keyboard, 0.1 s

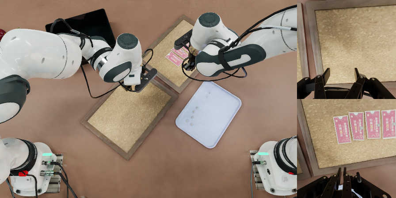R 198 963 506, 0 100 1, 78 -1 63, 10. L -80 973 429, 0 100 0, -66 0 -75, 65. Camera 1038, -1 94 34, 100 1 0

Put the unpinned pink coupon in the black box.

R> a4 f4 w6 q1 x1
